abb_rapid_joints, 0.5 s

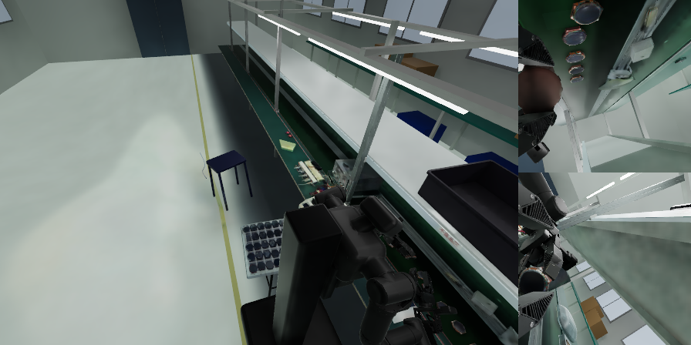R joints 5 -14 2 -88 -41 6 69, 427 -76 190, 40 87 30, 87 -24 -44, 74. L joints -20 25 -15 -84 84 62 -17, 473 19 152, 31 -93 -19, -23 -27 93, 56. Camera -527 -484 1350, 20 75 -63, 97 -25 0
T_ROB_R: MoveAbsJ [4.9,-13.6,2.5,-88.0,-41.0,5.7,68.7], vmax, fine, tool0;
T_ROB_R: g_MoveTo 74.3;
T_ROB_L: MoveAbsJ [-20.0,25.2,-15.1,-83.9,84.3,62.4,-16.7], vmax, fine, tool0;
T_ROB_L: g_MoveTo 55.8;

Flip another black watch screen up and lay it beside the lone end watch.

T_ROB_R: MoveAbsJ [4.0,-16.3,7.0,-86.1,-45.7,1.6,67.5], vmax, fine, tool0;
T_ROB_R: g_MoveTo 75.1;
T_ROB_L: MoveAbsJ [-4.7,13.7,-4.2,-85.3,112.3,60.4,3.4], vmax, fine, tool0;
T_ROB_L: g_MoveTo 15.0;
